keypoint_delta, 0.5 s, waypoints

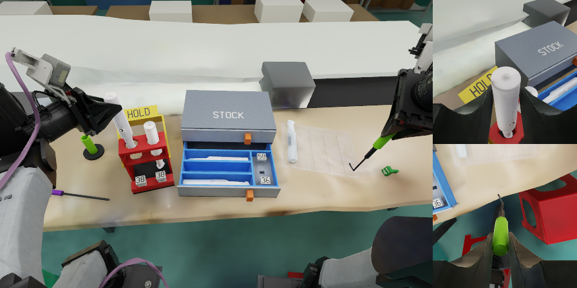R 350 315 300, 14 87 47, 96 0 -29, 17. L -229 340 391, 55 2 83, 83 -4 -55, 30. Camera 628, 2 77 64, 100 -2 0

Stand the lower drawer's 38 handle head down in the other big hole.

R500500500516500496484500505 L502509499479498513529495481
